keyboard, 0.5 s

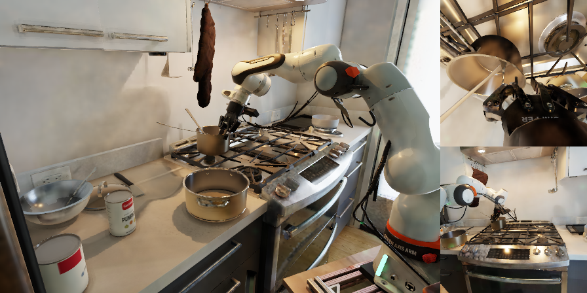R 15 340 1140, -41 87 -27, 54 -1 -84, 40. Camera 481, 0 33 95, 100 -1 0

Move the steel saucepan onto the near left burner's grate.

> r1 w1 x40
